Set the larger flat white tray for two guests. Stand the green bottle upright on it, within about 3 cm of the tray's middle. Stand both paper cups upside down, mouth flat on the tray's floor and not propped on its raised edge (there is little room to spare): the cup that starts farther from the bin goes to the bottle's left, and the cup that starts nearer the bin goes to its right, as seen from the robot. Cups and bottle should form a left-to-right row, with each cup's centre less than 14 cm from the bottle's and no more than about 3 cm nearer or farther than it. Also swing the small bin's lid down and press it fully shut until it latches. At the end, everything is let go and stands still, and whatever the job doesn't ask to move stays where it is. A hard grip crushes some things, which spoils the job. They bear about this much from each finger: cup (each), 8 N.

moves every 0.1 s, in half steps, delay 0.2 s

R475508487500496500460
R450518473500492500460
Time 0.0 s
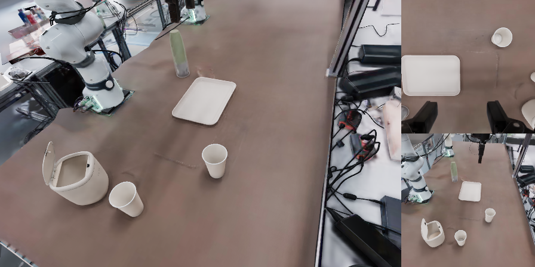C548 R484551395495600501460499408063e383496450

R425526460499488498460
R430520463499490498460
R422518463499490496461
R419516466499488496473
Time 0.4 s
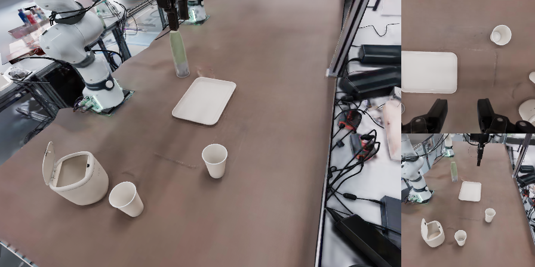C548 R480555392494600502464499407033e381496450

R411520462496486495484
R426516470496490495500
R424518469496490495500
R419520468497488497500
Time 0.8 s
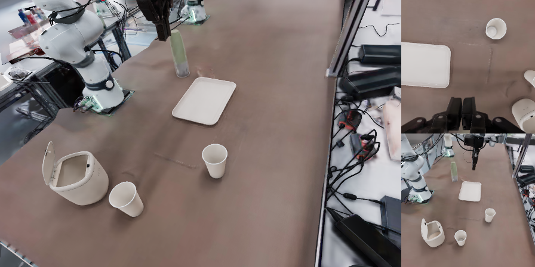C548 R469558386494600502468500405000e375495452

R411524460497486497500
R427518468497488497500
R426518468497488497500
R423518467494488495500
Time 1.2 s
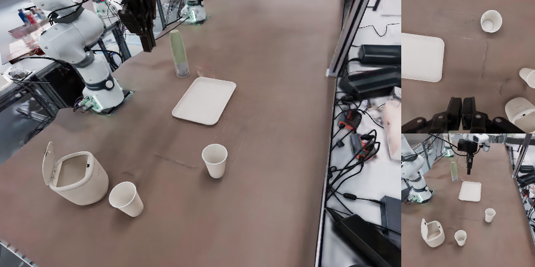C548 R458562380495600503474501403000e369494454

R415522461494486495500
R428516470496488495500
R426518470497488497500
R423518467497488497500
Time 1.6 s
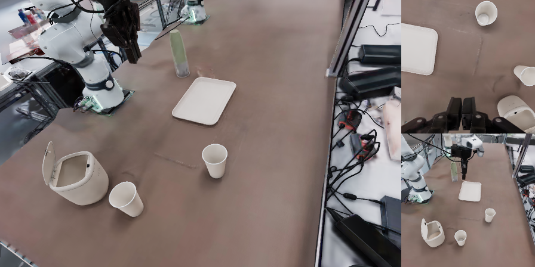C548 R450565376495600502479501402000e365494456

R415522461495486497500
R430516469495488497500
R428516470497488497500
R426518468496488495500
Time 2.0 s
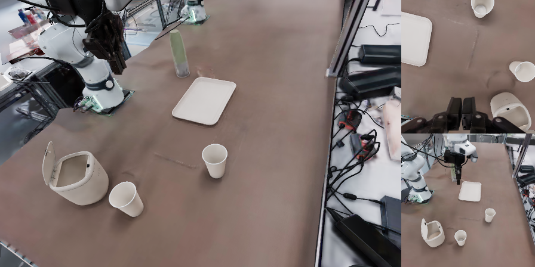C548 R439568370496600502484502401000e361494457

R417520462496486495500
R431516471494488495500
R428516470495488497500
R426516470495488497500
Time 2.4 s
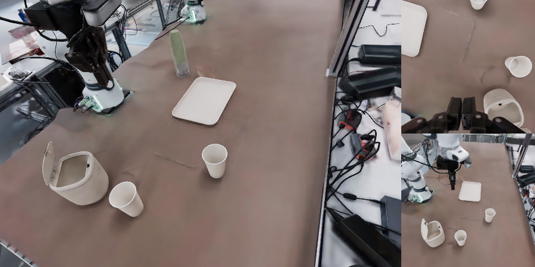C548 R429572365496600503489502401000e358494458

R418520464495486497500
R432516470497488497500
R430516469497488497500
R427518468497488497500
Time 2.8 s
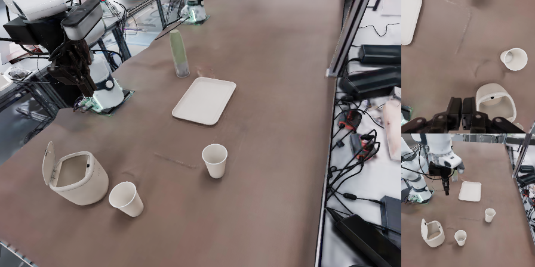C548 R419575360496600502495502400000e356494458

R419520462495486497500
R435516472495488497500
R432516470495488497500
R430518469495488497500
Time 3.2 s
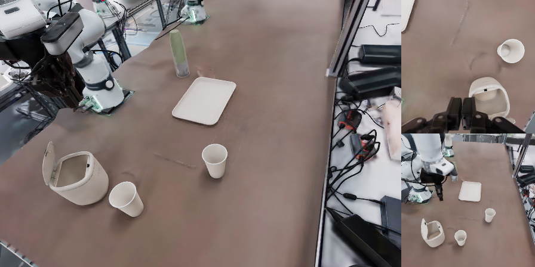C548 R409579354497600502500502400000e354495458

R419520462495486497500
R434516470497488497500
R432518469497488497500
R430520463498488499500
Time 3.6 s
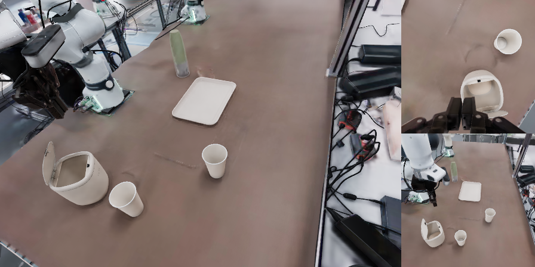C548 R400582349498600502506502400000e353495457

R420524457496486499500
R434522464496490501500
R431526460496488501500
R431530458496488501500
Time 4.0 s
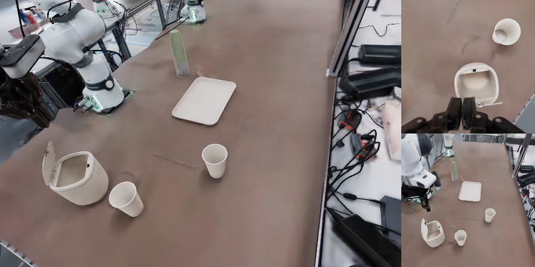C548 R390585345500600501511501401000e352495457

R427532453498486501500
R435528459499490502500
R448532466499490502500
R464530471498492501500
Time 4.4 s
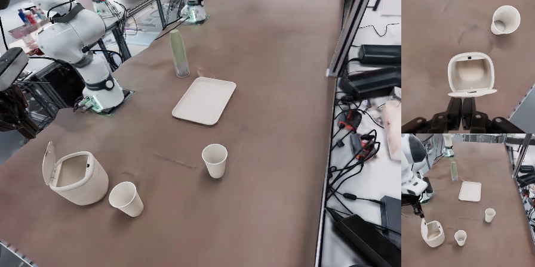C548 R380589340500600501517501401000e352495455

R473530475498492501500
R479530479498494501500
R484526482
R487524485499496498500
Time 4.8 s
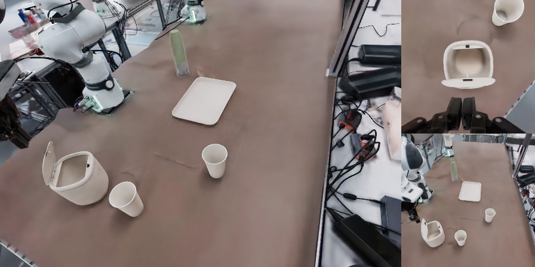C548 R374593337499600501521501402000e354495452

R488520487
R490520488
R490518488498496494500
R493518490498496494500
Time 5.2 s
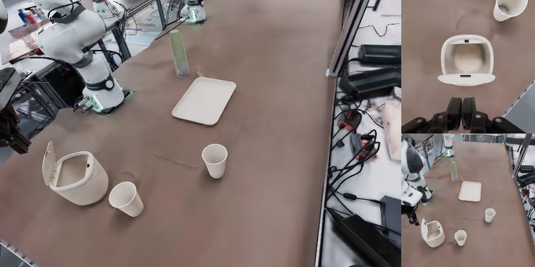C548 R372596336498600501523501403000e355495450

R495512491
R498508492
R500504494
R502504493
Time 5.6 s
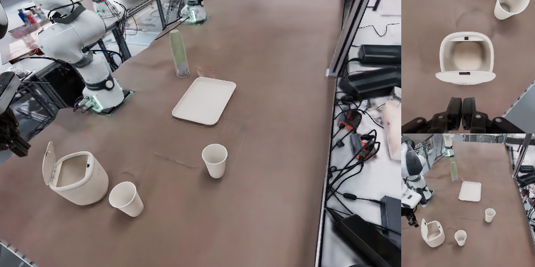C548 R371598335498600500524501403000e356495449

R502504493
R501504496
R499502496
hold
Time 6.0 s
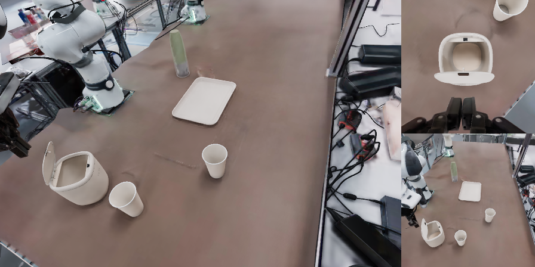C548 R371598334499600500525500403000e356495449

hold
hold
hold
R504528501
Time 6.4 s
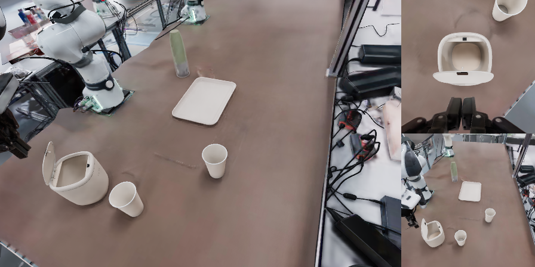C548 R371599334500600500525500403000e356495449

R507558502
R528570510
R547570517
R569556521
R588542521
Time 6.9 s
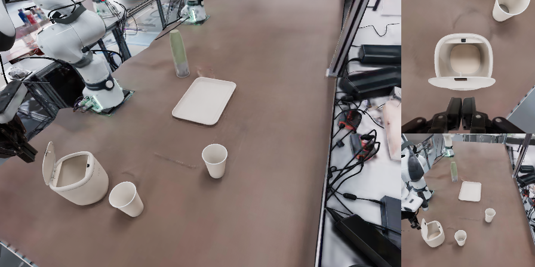C548 R373605335501600500525499403000e358495447

R591544523
R586552522
R571562520
R560566517
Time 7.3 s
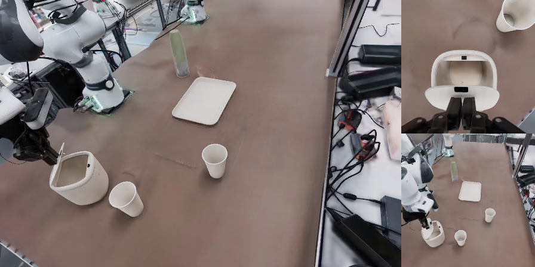C548 R383613337500600500526500403000e362495445

R546562515
R540556513
R530548510
R524542509
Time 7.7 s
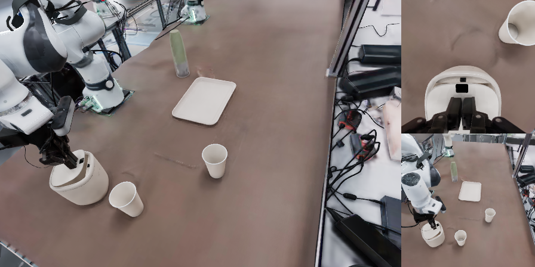C548 R390622339501600500526500403000e366496442

R519540509
R517538509
R516536510
R512536513
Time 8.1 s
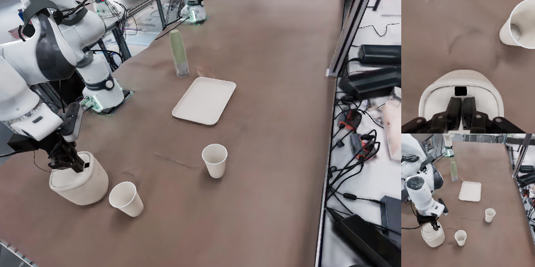C548 R392627339501600499524499403001e370496439

R510514514
R510490514
R506458513503498503540
R502426514503498503540
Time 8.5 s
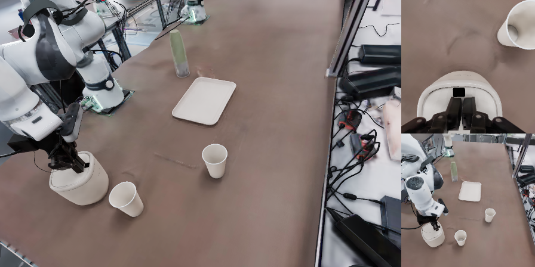C548 R393627338501600499524499403001e370496440

R497392511503498503540
R493368511501498502540
R493390512501500502537
R494424514499502502528
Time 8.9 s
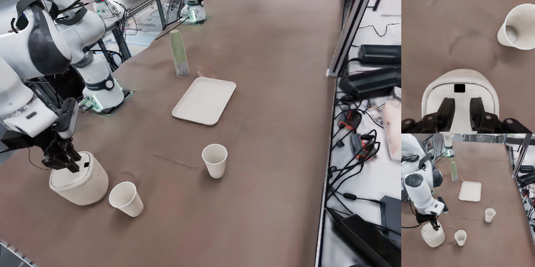C548 R392620338500600500525500403024e367496441

R495460516499502504518
R495482516500502506509
R495490516502502506500
R495490516502502506500
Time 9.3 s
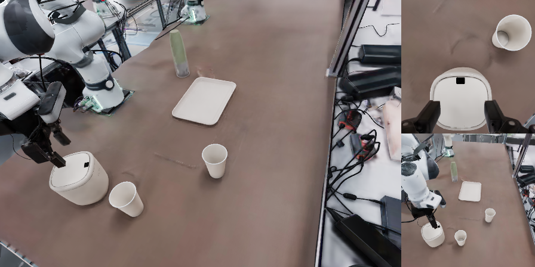C548 R392610338502600500526499403057e362495446

R496490514
R499488509
R500490506
R499494504
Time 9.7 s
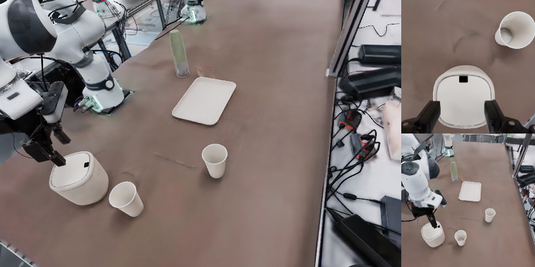C548 R392610339499600500525501403057e362495446

hold
hold
R500504500
R499504498
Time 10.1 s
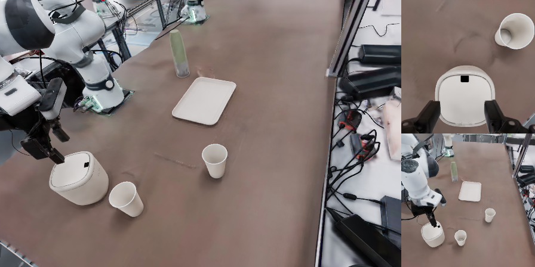C548 R392608340500600500525500403057e361495447

hold
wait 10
R528506504492494502506
R556512512487488506506
R582516523484484509506
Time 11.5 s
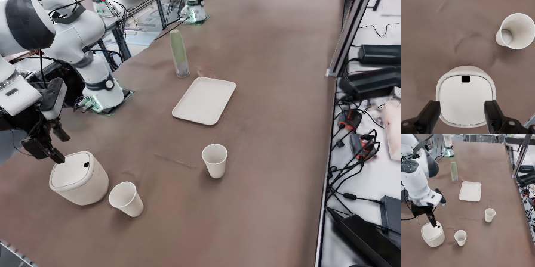C548 R392609339500600500525500403057e361495447

R577512527487486506500
R583510531487486506500
R580506530485484507500
R587506532481482508500
